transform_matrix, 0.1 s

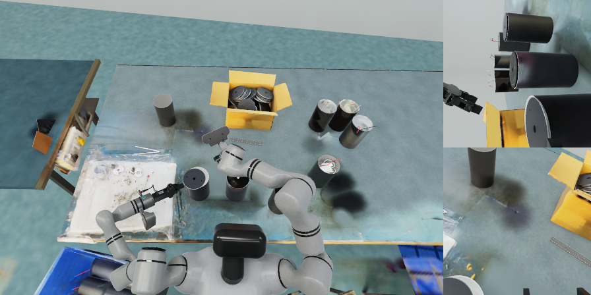R 454 26 274, 53 5 -85, 41 -89 20, 63. L 350 211 169, 55 -81 -22, -13 19 -97, 0. Camera -82 45 1189, 53 0 -85, 2 -100 2
right matrix: 0.742 0.409 0.532 0.454 0.452 -0.890 0.054 0.026 0.496 0.200 -0.845 0.274; gripper: 0.063
left matrix: -0.828 -0.127 0.547 0.350 -0.561 0.185 -0.807 0.211 0.002 -0.974 -0.225 0.169; gripper: 0.000

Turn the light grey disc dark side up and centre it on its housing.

right matrix: 0.741 0.410 0.532 0.454 0.453 -0.890 0.054 0.026 0.496 0.201 -0.845 0.274; gripper: 0.064
left matrix: -0.814 -0.130 0.567 0.357 -0.581 0.180 -0.794 0.204 0.001 -0.975 -0.222 0.169
